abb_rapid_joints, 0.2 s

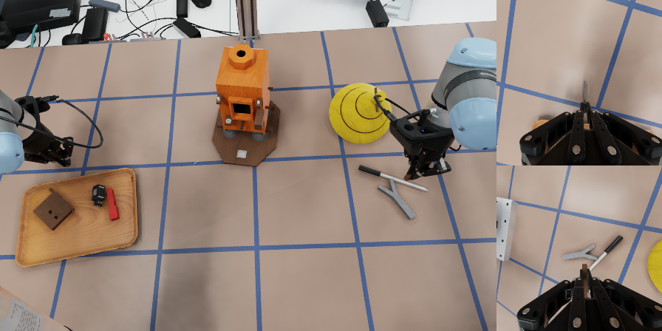R joints 74 -75 113 -114 -94 -123, 461 -387 78, -28 1 -96, 92 29 -27, 10. L joints -62 -115 -109 -44 89 13, 562 518 35, 0 0 -100, 25 -97 0, 9. Camera 166 -19 798, 42 4 -91, -3 -100 -5
T_ROB_R: MoveAbsJ [74.0,-75.5,112.9,-113.7,-93.8,-123.1], vmax, fine, tool0;
T_ROB_R: g_MoveTo 10.2;
T_ROB_L: MoveAbsJ [-62.1,-115.1,-109.1,-44.2,89.4,12.7], vmax, fine, tool0;
T_ROB_L: g_MoveTo 9.3;

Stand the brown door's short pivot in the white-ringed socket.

T_ROB_R: g_MoveTo 0.3;
T_ROB_L: MoveAbsJ [-62.4,-116.0,-108.9,-43.7,89.5,12.5], vmax, fine, tool0;
T_ROB_L: g_MoveTo 0.0;
